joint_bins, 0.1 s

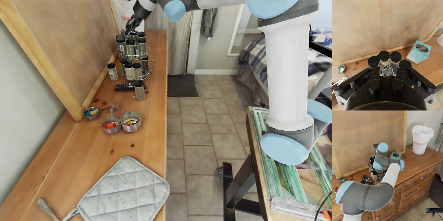R joints -216 -64 77 -139 -70 -25, 762 -292 263, 64 -5 -77, -8 -100 0, 31. Camera 381 499 520, 18 -71 -68, -97 -23 -1

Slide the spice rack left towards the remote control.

128 128 128 128 128 128 210
